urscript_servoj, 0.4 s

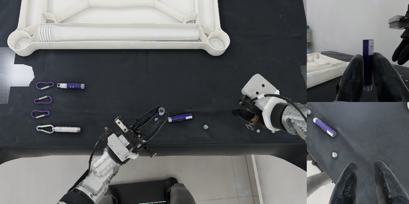R joints -49 -97 50 -4 67 25 33, 285 -240 94, 41 41 -82, 70 -72 -1, 19. L joints -31 17 -42 22 -29 -45 -18, 277 -49 132, 55 -76 35, -81 -58 1, 12. Camera 149 -8 719, 26 -5 -96, -11 -99 3
servoj([-0.8485, -1.6845, 0.8673, -0.0668, 1.1695, 0.4418, 0.5785]) # right
rq_move(194) # right
servoj([-0.5351, 0.2973, -0.7323, 0.3924, -0.5047, -0.7783, -0.3163]) # left
rq_move(216) # left

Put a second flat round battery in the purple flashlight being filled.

servoj([-0.7930, -1.6417, 0.8973, 0.0599, 1.1458, 0.3524, 0.5896]) # right
rq_move(190) # right
rq_move(255) # left
